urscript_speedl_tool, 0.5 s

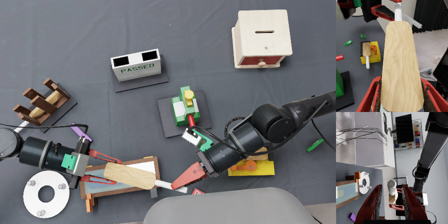R 27 634 -17, -83 19 -52, -25 -97 5, 32. L -124 677 13, 93 27 -24, -24 0 -97, 38. Camera 921, 0 98 22, 100 0 0

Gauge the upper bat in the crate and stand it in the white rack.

speedl(in_tool([0.000, 0.000, 0.000, 0.01, -0.02, -0.01]), a=5) # right
rq_move(255) # right
speedl(in_tool([0.000, 0.001, 0.000, 0.00, 0.00, 0.00]), a=5) # left
rq_move(255) # left
